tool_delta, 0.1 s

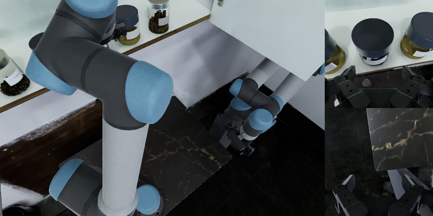R 379 912 352, -1 100 0, -49 0 87, 85. L -182 352 454, -28 77 58, 90 0 43, 85. Camera 1151, 0 84 54, 100 0 0

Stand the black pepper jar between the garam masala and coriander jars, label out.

done
